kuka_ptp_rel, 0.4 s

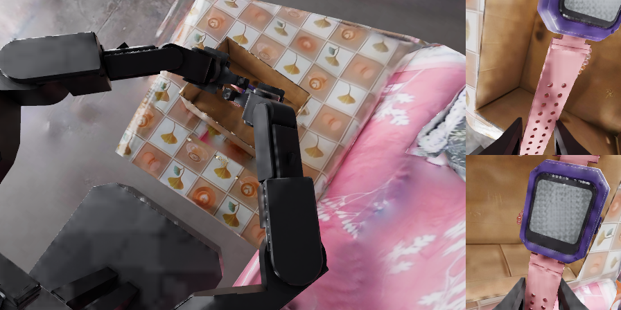R joints -85 22 91 -58 -34 51 46, 630 -139 186, 45 0 -89, 88 20 44, 25. L joints 86 -9 -100 51 58 -27 -52, 642 17 175, 44 -9 -89, -89 -17 -42, 25. Camera 344 -215 947, 16 11 -98, 55 -84 -1

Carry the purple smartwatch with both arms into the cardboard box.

R: PTP_REL {A1 4.59, A2 -3.54, A3 1.38, A4 6.04, A5 9.44, A6 -3.82, A7 -7.90}
R: GRIP(18.5)
L: PTP_REL {A1 -4.76, A2 2.72, A3 -2.23, A4 -7.24, A5 -4.36, A6 1.40, A7 7.01}
L: GRIP(18.2)
